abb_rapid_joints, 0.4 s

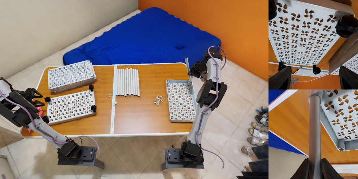R joints -17 140 133 -70 -24 103, 522 -402 130, 33 33 -88, -86 49 -14, 15. L joints 53 122 107 -88 27 -63, 277 555 150, 25 -43 -87, 87 49 1, 61. Camera -137 -37 947, 53 2 -85, 2 -100 -1
T_ROB_R: MoveAbsJ [-17.4,140.0,133.2,-69.6,-24.3,102.9], vmax, fine, tool0;
T_ROB_R: g_MoveTo 14.7;
T_ROB_L: MoveAbsJ [53.4,122.1,107.0,-87.7,26.9,-63.0], vmax, fine, tool0;
T_ROB_L: g_MoveTo 61.3;

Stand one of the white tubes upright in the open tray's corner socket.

T_ROB_R: MoveAbsJ [-17.4,139.6,132.5,-69.0,-24.3,102.8], vmax, fine, tool0;
T_ROB_R: g_MoveTo 0.0;
T_ROB_L: g_MoveTo 61.5;
